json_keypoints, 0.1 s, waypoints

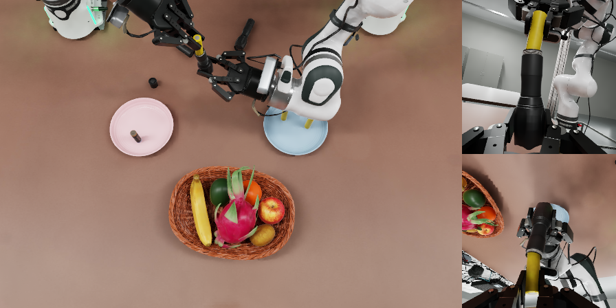R 363 -55 392, 20 66 -72, -95 30 1, 18. L 350 -47 274, -24 -94 24, -94 29 19, 37. Camera 856 33 1050, -33 -2 -94, 0 100 -2
{"right": {"points": [339.5, -134.1, 478.8, 381.5, -60.5, 391.7, 344.8, -49.0, 392.1]}, "left": {"points": [378.9, 65.9, 245.0, 322.9, -38.5, 279.5, 376.8, -55.2, 268.8]}}

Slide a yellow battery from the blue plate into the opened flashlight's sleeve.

{"right": {"points": [332.0, -133.7, 474.3, 366.6, -57.9, 387.3, 347.5, -51.9, 387.3]}, "left": {"points": [379.0, 64.8, 244.4, 340.6, -44.8, 276.4, 359.4, -50.6, 272.7]}}
